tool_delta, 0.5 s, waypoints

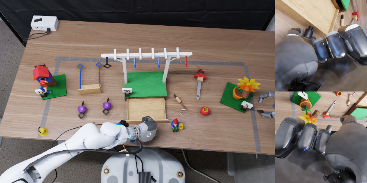R 468 854 348, -51 85 15, -35 -4 -94, 31, tips -47 -145 235, -43 -182 235, -20 -146 137, 1 -146 132, 19 -154 122. L 43 1107 347, -1 77 64, 100 0 2, 31, tips -35 149 233, -34 188 234, -8 146 136, 12 148 131, 31 153 121. Camera 1133, 0 90 43, 100 0 0

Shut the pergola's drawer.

R500500500500500500502t500500500i500500500 L502501501500500500469t503506498i502494498m500500500r500500500
